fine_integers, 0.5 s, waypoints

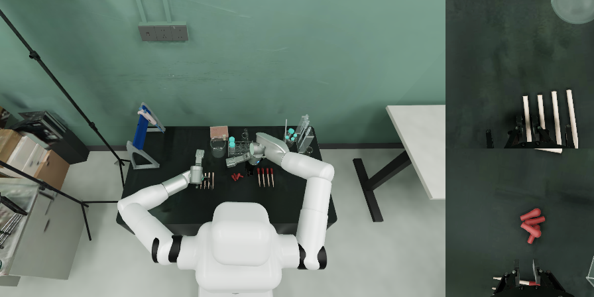R 470 -68 75, -4 17 -99, 97 23 0, 21. L 451 198 12, 34 1 -94, 2 -100 -1, 15. Camera -120 35 1283, 53 3 -85, 4 -100 -1
47020,-6757,7534,-18598,-23545,-1598,2114,45081,19777,1228,-30827,-327,-5418,1548

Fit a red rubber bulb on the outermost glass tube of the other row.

47372,-4711,7857,-11428,-28121,-655,2176,45126,19714,1222,-30822,-322,-5447,1630
